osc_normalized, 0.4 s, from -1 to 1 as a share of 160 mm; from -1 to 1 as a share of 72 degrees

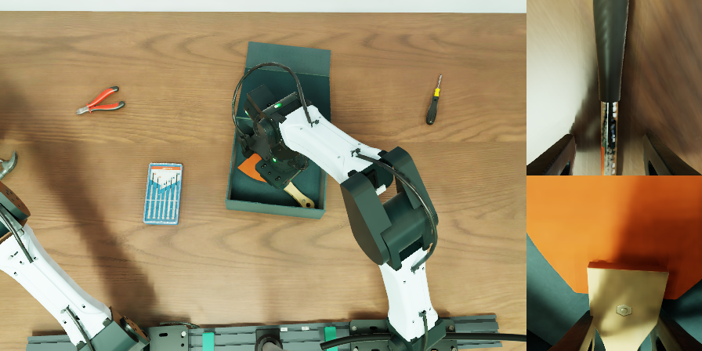R 325 -39 21, -18 -4 -98, 68 -73 -9, 32. L 401 600 14, 7 12 -99, 86 -50 0, 42. Camera 44 40 912, 31 -4 -95, -3 -100 3

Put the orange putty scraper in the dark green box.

[0.000, 0.000, 0.000, 0.000, 0.000, 0.000, -0.11, -0.009, 0.004, -0.013, -0.003, 0.002, 0.003, 1.00]
